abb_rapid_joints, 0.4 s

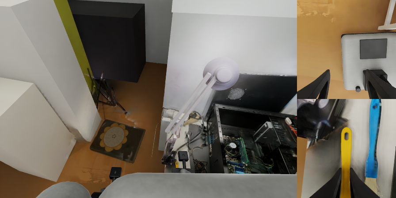R joints 43 8 -12 -112 1 44 9, 303 -83 16, 41 8 -91, 1 -100 -8, 12. L joints 59 24 4 -139 5 60 0, 197 198 62, 26 -2 -97, -3 -100 1, 50. Torso joints 708. Base. Camera 66 60 803, 69 1 -72, 1 -100 0
T_ROB_R: MoveAbsJ [43.4,7.9,-12.4,-111.5,0.5,44.0,8.9], vmax, fine, tool0;
T_ROB_R: g_MoveTo 11.8;
T_ROB_L: MoveAbsJ [59.4,24.3,4.2,-138.6,5.4,60.2,0.3], vmax, fine, tool0;
T_ROB_L: g_MoveTo 50.2;
Set_torso [707.9];
Set_base [0.0,0.0,0.0];

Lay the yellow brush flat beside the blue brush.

T_ROB_R: MoveAbsJ [43.3,7.6,-12.2,-111.3,0.5,43.8,8.9], vmax, fine, tool0;
T_ROB_R: g_MoveTo 25.2;
T_ROB_L: g_MoveTo 50.4;
Set_base [0.0,-0.1,0.0];
